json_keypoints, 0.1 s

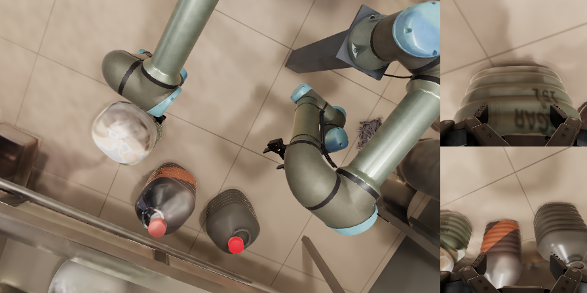R -479 -282 458, -62 30 -72, -43 -90 0, 88. L -577 287 147, -52 20 -83, -36 -93 0, 87. Camera -314 85 1531, -18 -14 -97, 43 -90 5
{"right": {"points": [-404.7, -318.3, 544.6, -456.1, -233.6, 458.1, -502.8, -330.4, 457.9]}, "left": {"points": [-514.8, 262.5, 246.3, -596.7, 237.1, 146.7, -557.7, 336.9, 146.8]}}

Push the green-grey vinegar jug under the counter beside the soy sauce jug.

{"right": {"points": [-404.7, -318.3, 544.6, -456.1, -233.7, 458.0, -502.9, -330.6, 457.9]}, "left": {"points": [-535.6, 269.3, 257.6, -620.0, 244.6, 160.0, -581.1, 344.3, 159.7]}}
